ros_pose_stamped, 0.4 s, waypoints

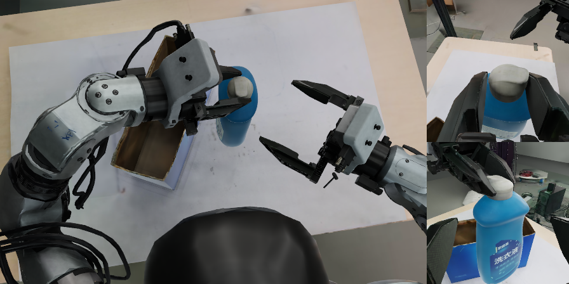R 242 -85 325, 61 79 -9, 79 -61 -1, 81. L 277 -30 337, 16 -90 -40, -98 -17 -1, 32. Camera 107 21 798, 22 -2 -97, -11 -99 0
right_pose: {position: {x: 0.2419, y: -0.0853, z: 0.3248}, orientation: {x: -0.663, y: -0.323, z: -0.604, w: 0.301}}
right_gripper: {position: 0.0811}
left_pose: {position: {x: 0.2775, y: -0.0301, z: 0.3373}, orientation: {x: 0.640, y: -0.540, z: 0.422, w: 0.349}}
left_gripper: {position: 0.0324}

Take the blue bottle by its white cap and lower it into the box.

right_gripper: {position: 0.0818}
left_pose: {position: {x: 0.2763, y: 0.0242, z: 0.3812}, orientation: {x: 0.633, y: -0.547, z: 0.416, w: 0.356}}
left_gripper: {position: 0.0000}
